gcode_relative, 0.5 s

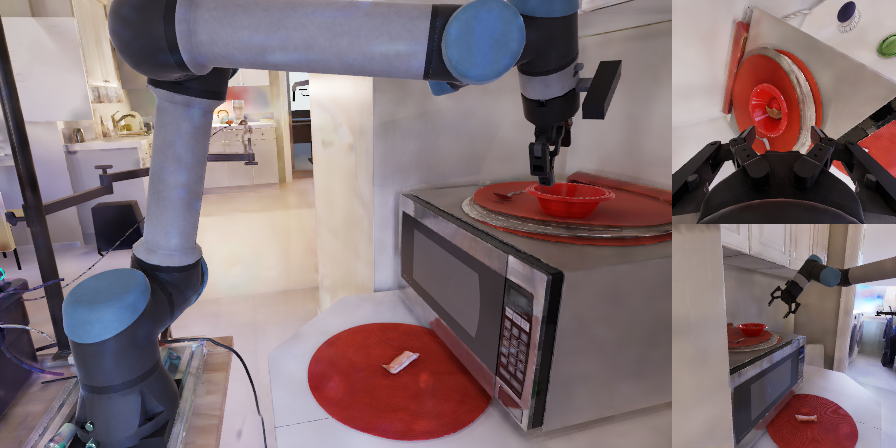R 722 25 437, 46 39 -79, -61 -51 -61, 85. Camera 258 -603 552, 14 94 -30, 99 -15 -2

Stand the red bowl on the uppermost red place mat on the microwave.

M2
